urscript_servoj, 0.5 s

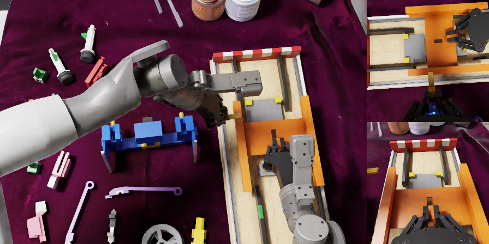R joints -23 14 -9 -116 14 32 -9, 432 -180 83, 86 12 -50, 14 -99 0, 9. L joints -84 21 98 -78 -58 43 -34, 470 -53 147, 7 -50 -87, -99 -15 1, 12. Camera 126 13 1113, 32 2 -95, 6 -100 0
servoj([-0.3978, 0.2478, -0.1584, -2.0266, 0.2481, 0.5518, -0.1507]) # right
rq_move(223) # right
servoj([-1.4741, 0.3701, 1.7128, -1.3665, -1.0208, 0.7528, -0.5917]) # left
rq_move(213) # left

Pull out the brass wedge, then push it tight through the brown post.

servoj([-0.3929, 0.2356, -0.1842, -1.9763, 0.2313, 0.5097, -0.1570]) # right
rq_move(255) # right
servoj([-1.4751, 0.3684, 1.7109, -1.3665, -1.0208, 0.7532, -0.5917]) # left
rq_move(255) # left
